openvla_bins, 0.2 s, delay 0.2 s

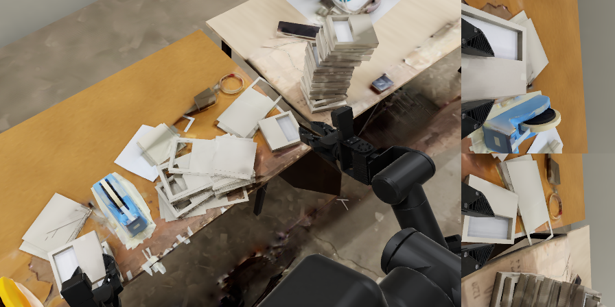R 235 -76 1031, -38 -39 84, 89 -41 21, 37. L -331 269 830, -42 -39 82, 87 -42 25, 59. Camera 948, 0 -48 -88

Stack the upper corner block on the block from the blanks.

128 128 129 128 127 128 90 128 129 129 127 128 127 43
